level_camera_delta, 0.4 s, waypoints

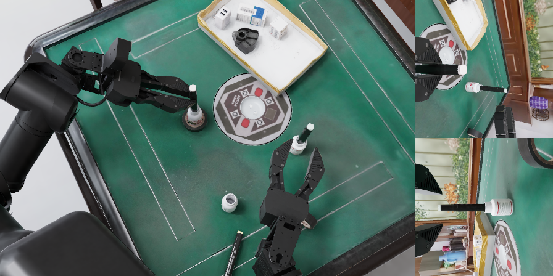R 193 813 248, 36 26 90, -93 0 37, 46. L -42 837 375, 88 47 -3, -3 0 -100, 16. Camera 968, 0 95 32, 100 0 0

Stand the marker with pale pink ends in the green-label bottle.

R500500500500500500501 L499506500500500501484
